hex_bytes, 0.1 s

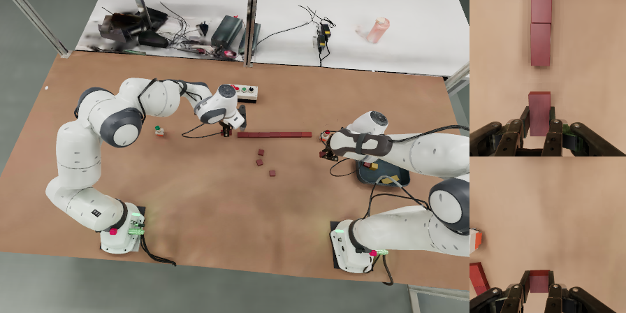R 452 1073 468, -19 98 2, -11 0 -99, 27. L -28 1129 615, -3 100 1, 4 1 -100, 27. Camera 1178, 1 92 39, 100 -2 0

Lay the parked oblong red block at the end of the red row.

6987F785F7F67FE7D5FFF7FE807823800800800FFF
